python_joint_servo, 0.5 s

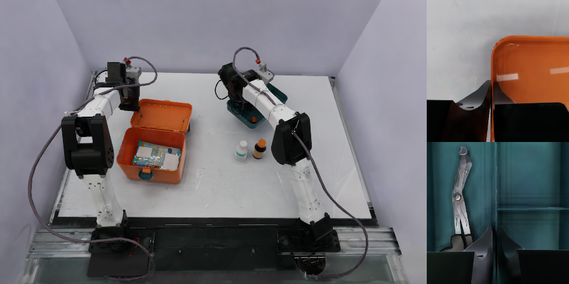R joints 28 140 133 -69 46 70, 498 -150 117, 49 -55 -67, -74 -67 1, 2. L joints 3 113 89 -29 8 5, 486 309 105, 59 -11 -80, -10 -99 6, 2. Camera -185 39 940, 52 -3 -85, -1 -100 3
right.servo_j([0.497, 2.441, 2.318, -1.204, 0.803, 1.222])
right.gripper.move(0.002)
left.servo_j([0.049, 1.980, 1.547, -0.513, 0.144, 0.083])
left.gripper.move(0.002)

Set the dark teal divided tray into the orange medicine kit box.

right.servo_j([0.498, 2.439, 2.349, -1.248, 0.804, 1.225])
right.gripper.move(0.000)
left.gripper.move(0.000)
